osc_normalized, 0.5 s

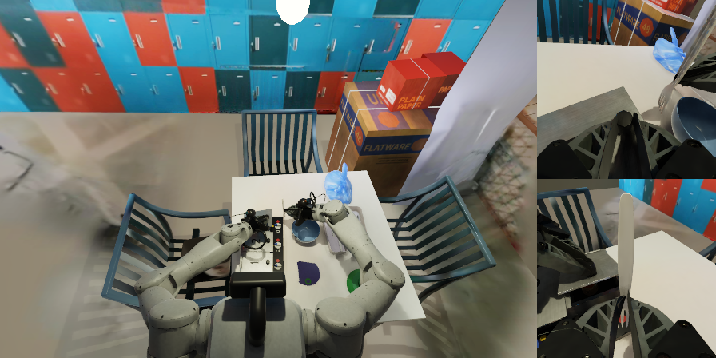R 555 -122 136, 38 75 -53, 89 -45 0, 9. L 538 -32 108, 67 -56 -49, -45 -83 33, 17. Camera -123 -10 1219, 62 -2 -78, -1 -100 2

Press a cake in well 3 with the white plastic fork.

[0.000, 0.000, 0.000, 0.000, 0.000, 0.000, 1.00, 0.006, 0.153, 0.186, -0.543, 0.022, -0.003, 1.00]
